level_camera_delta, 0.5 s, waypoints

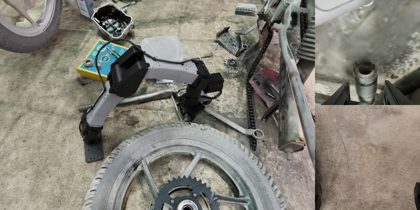R 197 470 -420, 48 87 10, 22 -1 -98, 98. L 121 744 420, -5 99 -15, 61 -10 -79, 38. Camera 779, -1 84 54, 100 1 0

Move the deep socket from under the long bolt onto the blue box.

R500500500500500500501 L501515503503500500499
